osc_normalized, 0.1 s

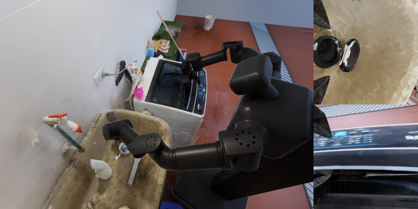R 371 -417 95, -38 -26 -89, 86 25 -44, 74. L 623 264 49, 30 -28 -91, -58 -81 6, 90. Camera 145 520 1018, 33 -51 -79, -83 -55 0

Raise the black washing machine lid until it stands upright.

[-0.010, -0.004, -0.028, 0.000, 0.000, 0.000, -0.55, -0.008, 0.013, 0.042, 0.000, 0.000, 0.000, -0.89]
